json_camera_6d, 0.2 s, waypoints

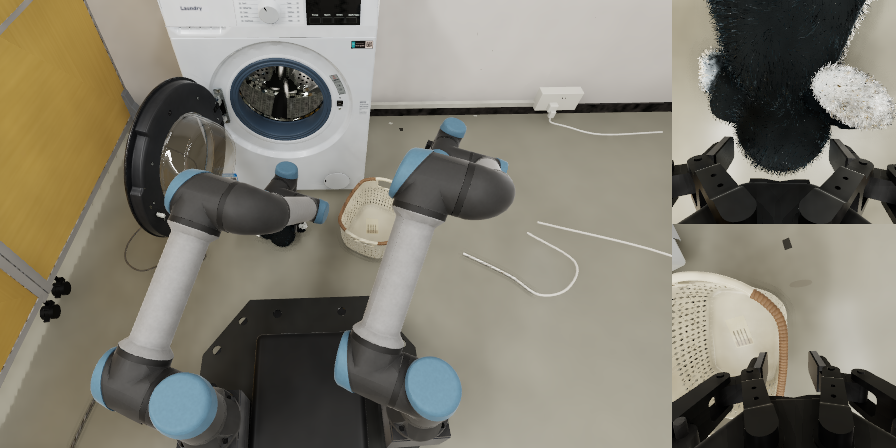R 303 -122 1476, -19 59 78, 93 36 -4, 38. L -199 23 1557, -13 70 70, 97 -7 25, 85. Camera 1388, 0 -56 -83
{"right": {"position": [0.303, -0.122, 1.476], "rotation": [0.303, -0.723, 0.620, 0.934, 0.356, -0.041], "gripper": 0.038}, "left": {"position": [-0.199, 0.023, 1.557], "rotation": [-0.220, -0.714, 0.665, 0.967, -0.067, 0.248], "gripper": 0.085}}

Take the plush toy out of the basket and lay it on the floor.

{"right": {"position": [0.303, -0.122, 1.476], "rotation": [0.303, -0.724, 0.620, 0.933, 0.356, -0.040], "gripper": 0.038}, "left": {"position": [-0.198, 0.019, 1.554], "rotation": [-0.219, -0.717, 0.661, 0.967, -0.070, 0.245], "gripper": 0.085}}
